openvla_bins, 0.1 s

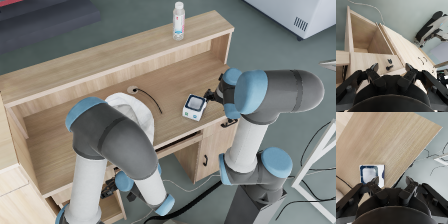R 234 -32 1485, -9 38 92, 91 42 -8, 85. L -285 334 1329, -80 39 46, -32 38 -87, 85. Camera 1202, 0 -65 -76

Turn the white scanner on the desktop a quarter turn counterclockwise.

106 130 127 114 139 141 255 128 128 128 128 128 128 255
